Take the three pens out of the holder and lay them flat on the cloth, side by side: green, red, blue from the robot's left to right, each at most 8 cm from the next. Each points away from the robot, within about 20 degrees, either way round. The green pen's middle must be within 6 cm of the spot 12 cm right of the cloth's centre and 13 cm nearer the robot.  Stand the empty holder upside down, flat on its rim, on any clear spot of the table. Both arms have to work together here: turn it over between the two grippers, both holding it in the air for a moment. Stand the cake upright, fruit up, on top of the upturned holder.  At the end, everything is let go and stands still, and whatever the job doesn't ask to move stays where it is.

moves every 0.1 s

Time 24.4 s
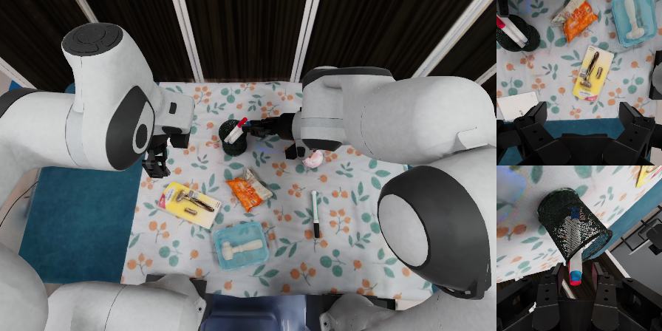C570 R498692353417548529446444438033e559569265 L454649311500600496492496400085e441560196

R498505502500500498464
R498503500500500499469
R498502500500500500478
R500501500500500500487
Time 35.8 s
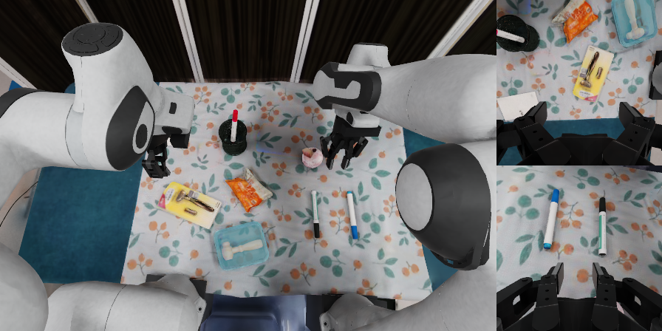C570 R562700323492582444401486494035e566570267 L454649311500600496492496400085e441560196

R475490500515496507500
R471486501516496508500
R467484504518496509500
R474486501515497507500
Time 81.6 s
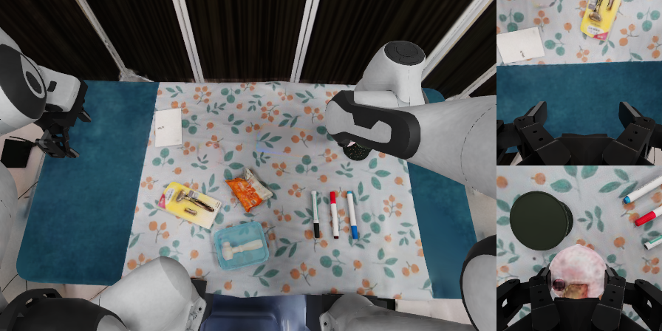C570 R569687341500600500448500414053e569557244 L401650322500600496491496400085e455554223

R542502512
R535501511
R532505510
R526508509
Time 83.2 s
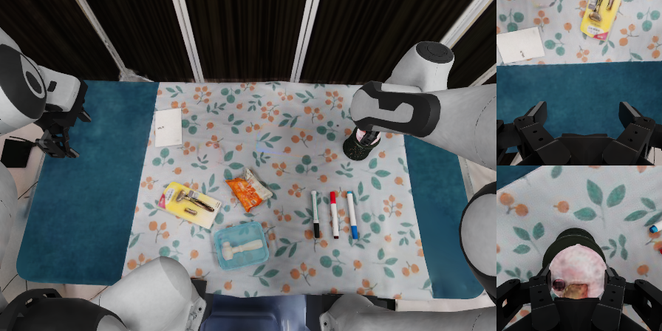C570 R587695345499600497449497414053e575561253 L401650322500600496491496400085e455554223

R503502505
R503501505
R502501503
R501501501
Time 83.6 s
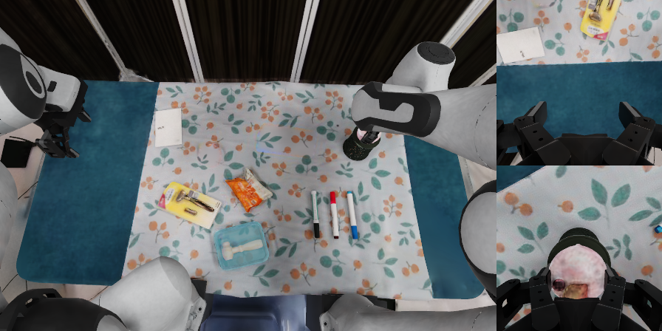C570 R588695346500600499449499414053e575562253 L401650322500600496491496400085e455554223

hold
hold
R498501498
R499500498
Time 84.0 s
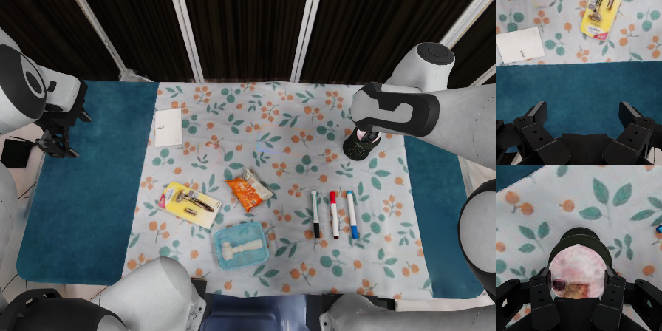C570 R588695346500600500449500414053e575562253 L401650322500600496491496400085e455554223

hold
hold
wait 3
R500499499500500500531
R500499499500500500531
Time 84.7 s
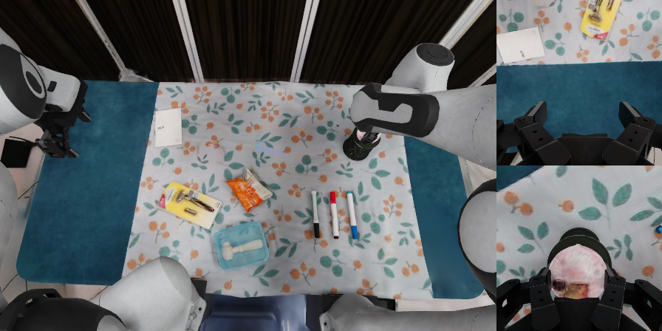C570 R588695346500600500449500414053e574562254 L401650322500600496491496400085e455554223

R500499499500500500531
R500499499500500500523
R500499500500500500514
R500499500500500500505
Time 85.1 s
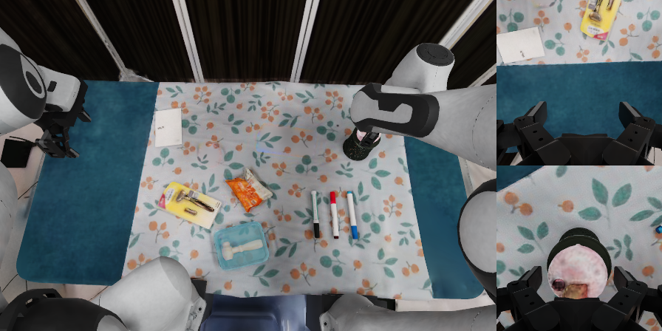C570 R588695346500600500449499414085e574562254 L401650322500600496491496400085e455554223

hold
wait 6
R501476499
R502452498
R516435494
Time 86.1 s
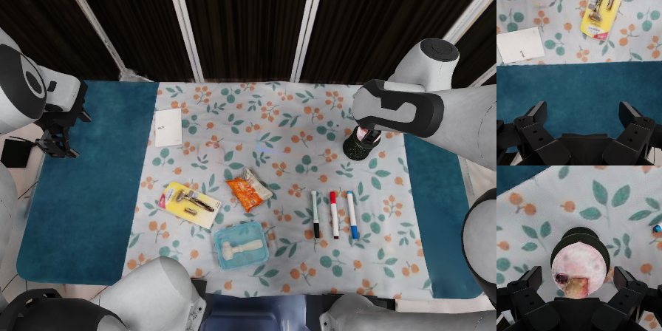C570 R589689346500600500449500414085e574560250 L401650322500600496491496400085e455554223

R529426490
R545429485
R554437481
R558444480
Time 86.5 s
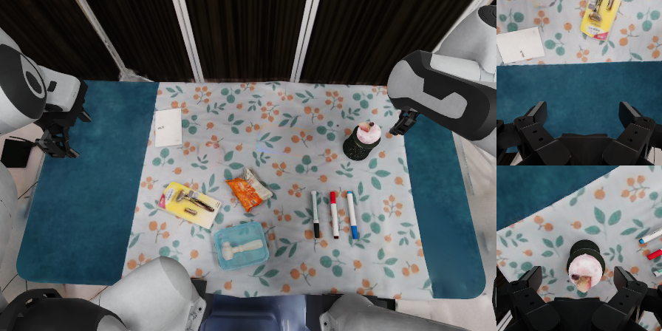C570 R601668342500600502449502414085e574555237 L401650322500600496491496400085e455554223

R558448481
R539465488
R521480494
R505493498497499500500
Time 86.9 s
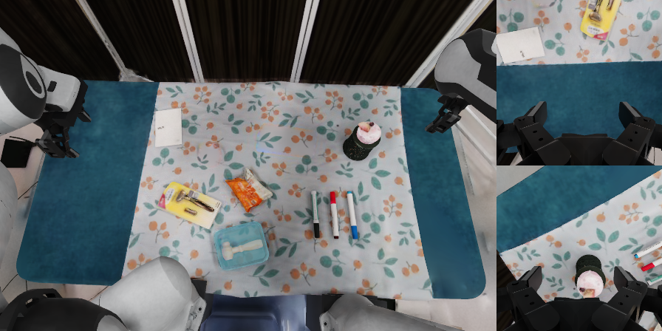C570 R614657338500600502449502414085e574554231 L401650322500600496491496400085e455554223

R498500500497499500500
R498501502
R501501503
R503501503
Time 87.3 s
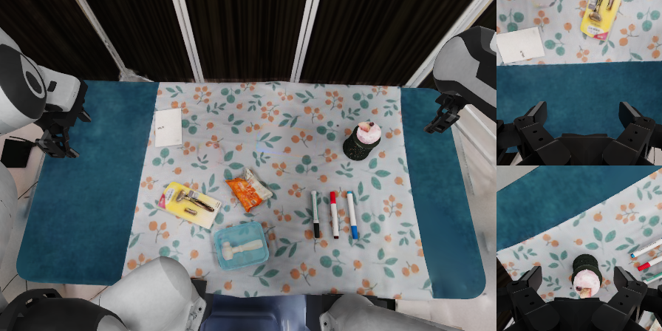C570 R612657338500600500449500414085e574554231 L401650322500600496491496400085e455554223

R503501502
R503500501
R502500500
R502499499
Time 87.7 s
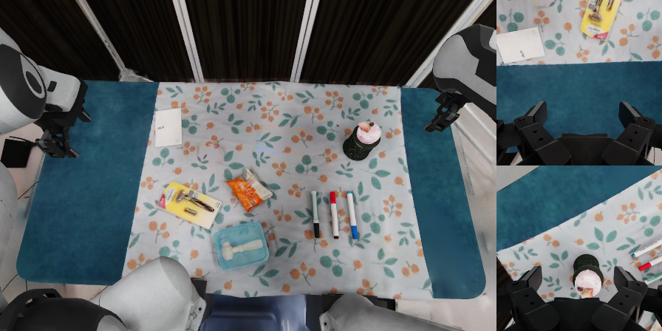C570 R613658339500600500450500414085e575554232 L401650322500600496491496400085e455554223

R502499499
R502499498
R502499498
R501500498
R501500499
R500500499
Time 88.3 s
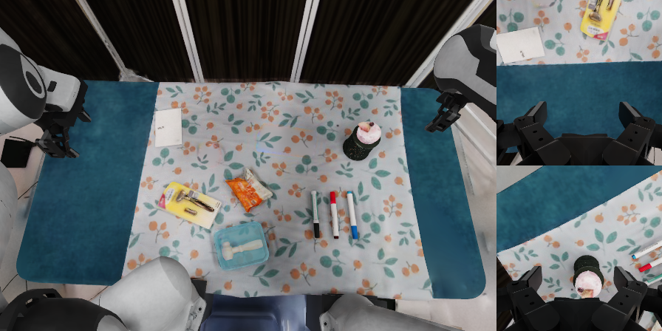C570 R613658339500600500450500414085e575554232 L401650322500600496491496400085e455554223

hold
hold
hold
hold
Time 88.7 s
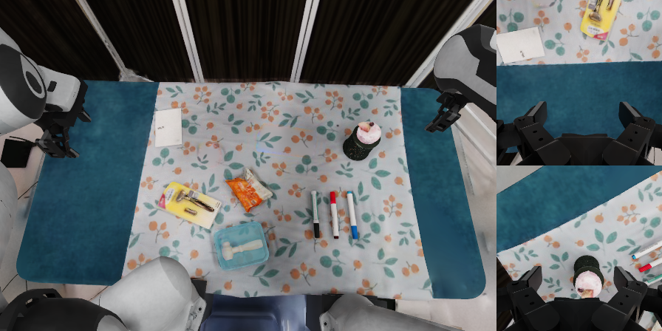C570 R613658339500600500450500414085e575554232 L401650322500600496491496400085e455554223

hold
hold
hold
hold
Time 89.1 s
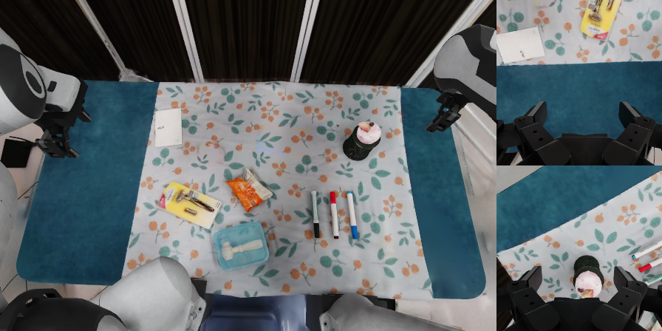C570 R613658339500600500450500414085e575554232 L401650322500600496491496400085e455554223

done
